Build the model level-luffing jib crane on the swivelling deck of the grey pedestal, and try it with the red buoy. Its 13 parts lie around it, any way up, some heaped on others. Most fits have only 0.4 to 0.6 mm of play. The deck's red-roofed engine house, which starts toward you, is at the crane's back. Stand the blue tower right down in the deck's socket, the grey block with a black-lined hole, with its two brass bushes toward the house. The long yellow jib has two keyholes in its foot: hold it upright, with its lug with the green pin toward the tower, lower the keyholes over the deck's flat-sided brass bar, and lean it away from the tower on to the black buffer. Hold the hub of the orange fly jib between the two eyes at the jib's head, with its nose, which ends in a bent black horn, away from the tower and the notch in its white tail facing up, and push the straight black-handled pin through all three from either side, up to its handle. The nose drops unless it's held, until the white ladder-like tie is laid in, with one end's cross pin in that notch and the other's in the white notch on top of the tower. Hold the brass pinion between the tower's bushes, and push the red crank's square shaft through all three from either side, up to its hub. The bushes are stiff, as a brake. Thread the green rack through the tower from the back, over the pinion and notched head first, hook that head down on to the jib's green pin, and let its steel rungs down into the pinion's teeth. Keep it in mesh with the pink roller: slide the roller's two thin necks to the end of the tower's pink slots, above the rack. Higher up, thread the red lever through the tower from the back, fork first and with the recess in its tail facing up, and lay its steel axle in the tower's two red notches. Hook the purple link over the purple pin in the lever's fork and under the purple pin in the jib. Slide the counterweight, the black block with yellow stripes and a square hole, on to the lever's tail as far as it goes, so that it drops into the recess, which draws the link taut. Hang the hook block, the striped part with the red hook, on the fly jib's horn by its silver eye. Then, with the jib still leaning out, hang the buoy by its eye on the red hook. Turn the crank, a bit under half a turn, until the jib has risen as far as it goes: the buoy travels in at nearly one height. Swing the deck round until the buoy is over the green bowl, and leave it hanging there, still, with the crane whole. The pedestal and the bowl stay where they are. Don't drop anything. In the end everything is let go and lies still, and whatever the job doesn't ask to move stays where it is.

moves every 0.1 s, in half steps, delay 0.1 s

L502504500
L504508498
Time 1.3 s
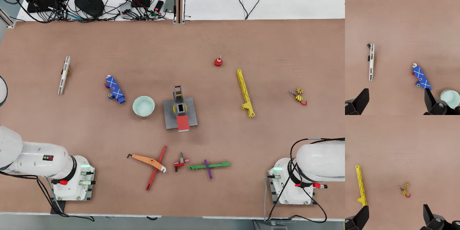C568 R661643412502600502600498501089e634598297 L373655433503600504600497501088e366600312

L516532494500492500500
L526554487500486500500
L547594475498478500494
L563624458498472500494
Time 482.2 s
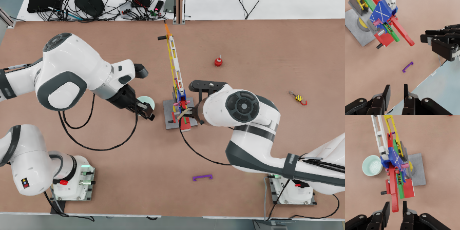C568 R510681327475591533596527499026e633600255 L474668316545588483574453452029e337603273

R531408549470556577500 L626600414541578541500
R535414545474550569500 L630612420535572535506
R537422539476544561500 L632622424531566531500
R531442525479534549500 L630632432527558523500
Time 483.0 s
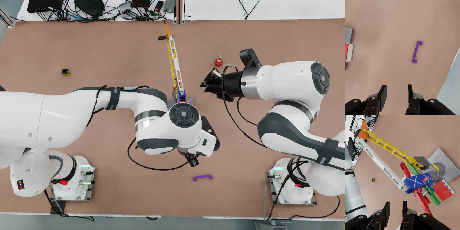C568 R519661343442573537559568457026e649605247 L507707291507600493535491407038e389600288

R496494488492500506500 L598650447512532506500
R494496488492500506500 L582638448512528504500
R494498490494500504500 L571626452510526502500
R494498490494500504500 L557606458510522500500e586566505
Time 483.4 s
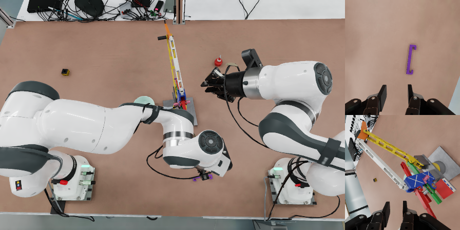C568 R520661343441572537558569456026e650606246 L518731283500600495521496402038e411610291

R494498490494500504500 L547590467510518498500e568558504
R494498490494500504500 L537570477508512496500
R494498490 L530558485506508496500
R496498492 L524534493506504494500
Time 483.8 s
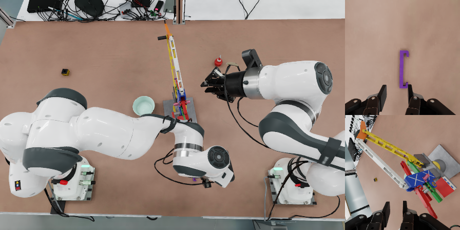C568 R519660342441572536556569454026e650606246 L522748278497600497513497401038e422619292

R498498494 L520518495506502494500
L518500495508502492500
L516490496508502492500
L514486496508502492500
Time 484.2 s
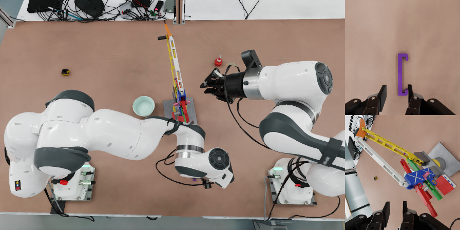C568 R519660342440572535556569454026e651606247 L523753278497600497512497401038e425622293

L514486496508500494500
L512488496508500494500
L512488496508500494500
L510488494506500494500
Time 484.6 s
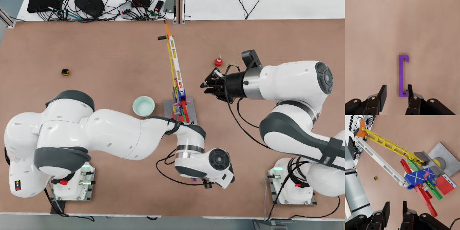C568 R519660342440572535556569454026e651606247 L524752278498600498512498401038e425622293

L506490494
L500492498
L496494502
L496494504
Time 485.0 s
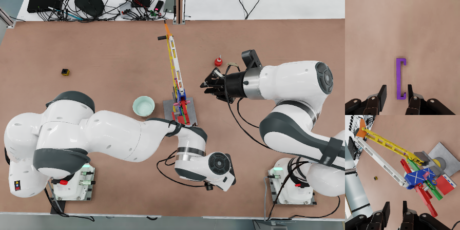C568 R519660342440572535556569454026e651606247 L525752277500600500511500401038e425622292

L494496504
L494498504
L494500504
L492502504
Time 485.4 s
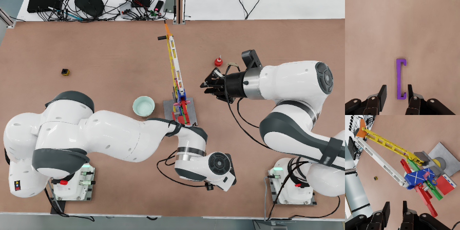C568 R519660342440572535556569454026e651606247 L526751277500600500511500401038e425622292

L492502504
L492502504
L494500502
hold
hold
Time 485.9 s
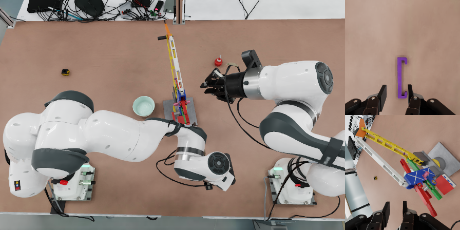C568 R519660341440572535556569454026e651606247 L525751277500600500512500401038e425622292

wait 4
L502504500
L502506500
L502518500500500500494
L502530498500500500494
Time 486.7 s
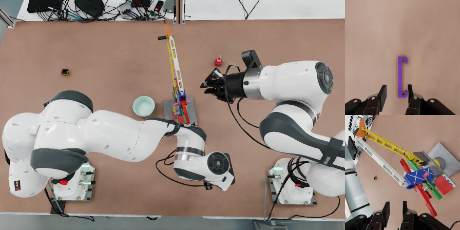C568 R519660341440572535556569454026e651606247 L524751277500600500512500401038e425621292

L502544498500500500494
L504552496
L508548496
L510546496
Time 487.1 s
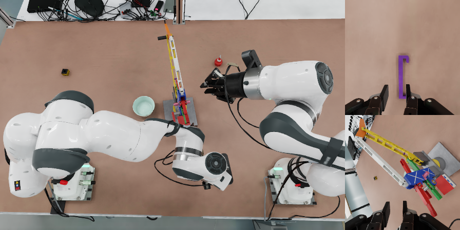C568 R519660341440572535556569454026e651606247 L523755278500600500512500401032e425622292

L512542496
L514540496
L514532496
L514532494
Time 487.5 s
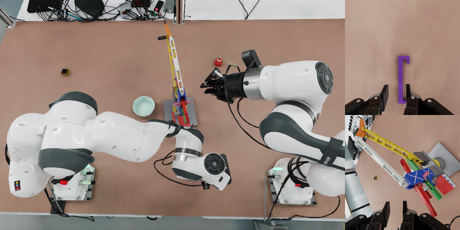C568 R519660341440572535556569454026e651606247 L523759278500600500512500401032e427624293

L514532494
L516530496
L516530496
L516528496
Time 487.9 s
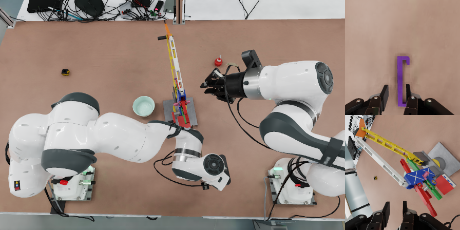C568 R519660341440572535556569454026e651606247 L523761278500600500512500401032e428625293

L516524496
L516522496
L518518495
L518516495
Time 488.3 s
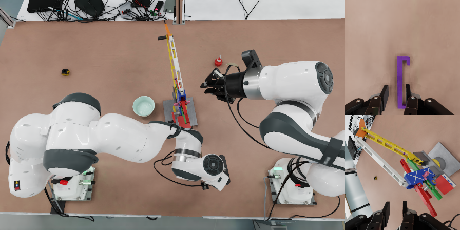C568 R519660341440572535556569454026e651606247 L522763278500600500512500401032e429626293

L518516495
L518516495
L516514496500500500468
L514512496500500500468
L510508498500500500470
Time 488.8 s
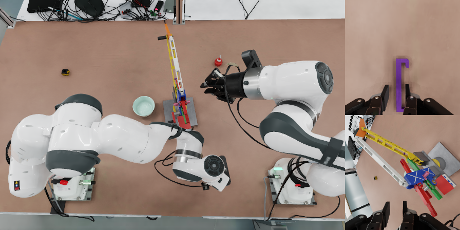C568 R519660341440572535556569454026e651606247 L524764277500600500512500401021e429627292

L506502500500500500488
L498496502500500500492
L496496502500500502492
L494496502500500502492
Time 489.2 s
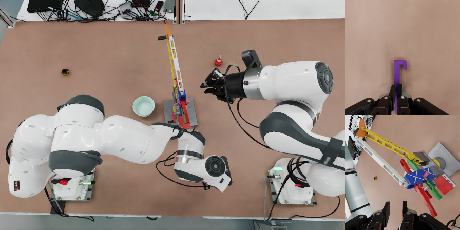C568 R519660341440572535556569454026e651606247 L525765277500600500512500401008e430628292

L494496502
L494496502
L494496502
L494496502
L494496502
L494496502
L494496502
L494496502
L496496502
L496496500
L498496500
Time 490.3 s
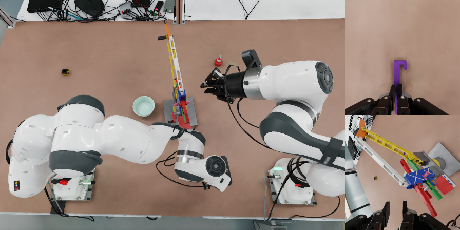C568 R519660341440572535556569454026e651606247 L525765277500600500512500401008e430628292

L498496500
L498496500
L498496500
L498496500
L498496500
L498496500
L498496500
L498496500
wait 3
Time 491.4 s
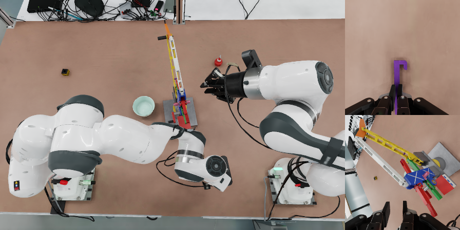C568 R519660341440572535556569454026e651606247 L525764277500600500512500401008e430628292

L496502498
L496502498
L496502498
L496502498
L496502498
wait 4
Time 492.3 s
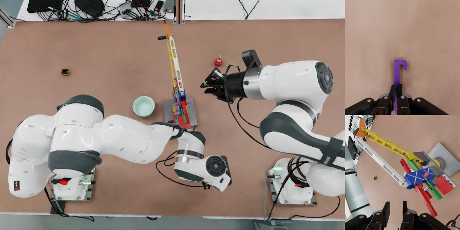C568 R519660341440572535556569454026e651606247 L524764277499600500512500401008e430628292

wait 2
L502496498
L502496500
L502482500
L500470500
L498442502498498500492
L492420506498496502492
L481392521496482504492
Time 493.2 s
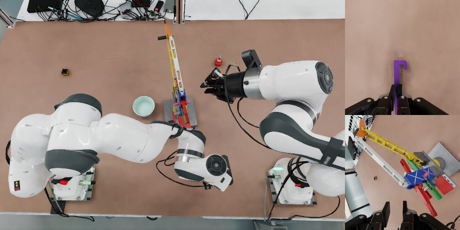C568 R519660341440572535556569454026e651606247 L525760277500600500512500401008e428626293

L469376535494468508492
L445356550490446512492
L428344560486428514492
L408334557483414519492
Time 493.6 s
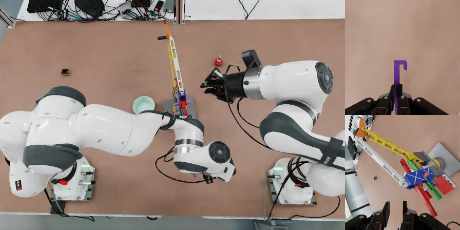C568 R519660341440572535556569454026e651606247 L522742282496600495528496404008e419617294

L393328551479406521492
L389340537473402523492
L389352525471400523492
L400382517467398525492
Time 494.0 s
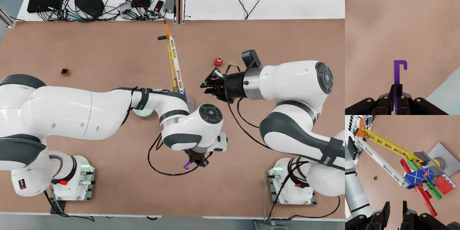C568 R519660341440572535556569454026e651606247 L507716289491597479568490428008e403606294

L410404513463398525492
L428426510461398527492
L442440512457398527492
L458448513455398527492
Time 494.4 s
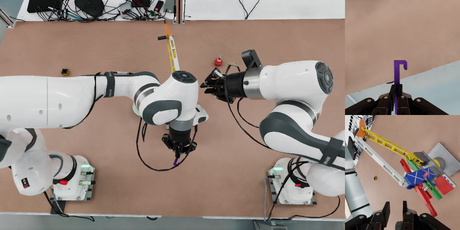C568 R519660341440572535556569454026e651606247 L494701291496590456596491473008e388599292

L468452517453400527492
L479456527451402529492
L485456532449402530492
L493456542445404530492
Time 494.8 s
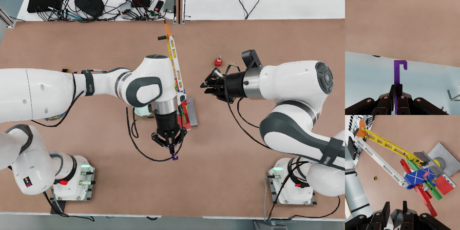C568 R519660341440572535556569454026e651606247 L489694294513577437597503524008e379597291

L497458550443406530492
L500460562441408528492
L500464572439408528492
L500466584437408526492
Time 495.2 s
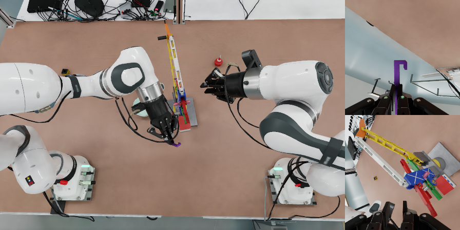C568 R519660341440572535556569454026e651606247 L489689301536560429574528561008e374597291

L499470594435410524492
L497472604433410522492
L493476614431410522492
L488478624427412518492
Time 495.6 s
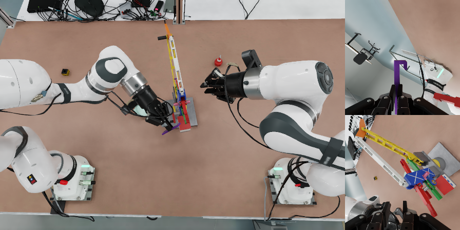C568 R519660341440572535556569454026e651606247 L489686315563541434538558572008e370596291

L482478631424414514492
L474482639422416510492
L468486647422418506492
L459492653420420502492
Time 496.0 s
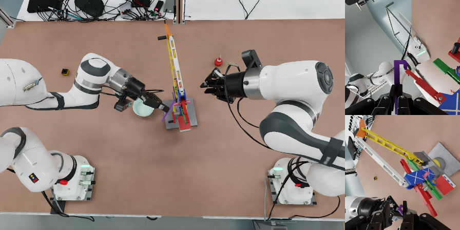C568 R519660341440572535556569454026e651606247 L486684335586523455506584554008e367596291

L453496659420420496492e496500502
L453510661422424492492e511502518
L457524663426428488492
L482546651436440488492
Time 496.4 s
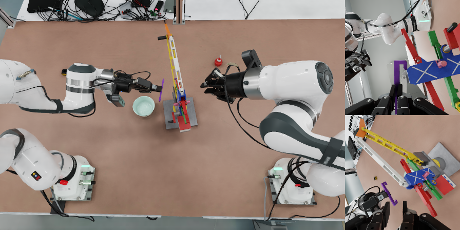C568 R519660341440572535556569454026e651606247 L479683358599508488494598517008e366596292

L506566640444450488492
L531578617456464491492
L549582601464474493492
L566564578472486493492
